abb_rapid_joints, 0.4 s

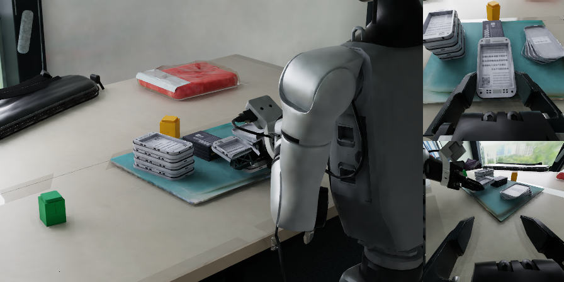R joints 16 -35 -14 -1 29 -6 65, 217 -174 34, 58 78 -23, 79 -61 -5, 82. L joints -15 2 -38 -26 -41 49 68, 272 4 31, 84 -1 -54, 0 -100 1, 60. Camera -626 849 550, 71 -60 -37, -65 -76 0
T_ROB_R: MoveAbsJ [15.9,-34.7,-14.2,-1.4,28.9,-5.8,64.6], vmax, fine, tool0;
T_ROB_R: g_MoveTo 81.8;
T_ROB_L: MoveAbsJ [-14.7,1.7,-38.4,-25.8,-40.9,49.4,68.0], vmax, fine, tool0;
T_ROB_L: g_MoveTo 59.7;

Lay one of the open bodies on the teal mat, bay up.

T_ROB_L: MoveAbsJ [-17.6,1.0,-36.4,-23.7,-49.6,52.9,74.0], vmax, fine, tool0;
T_ROB_L: g_MoveTo 48.6;
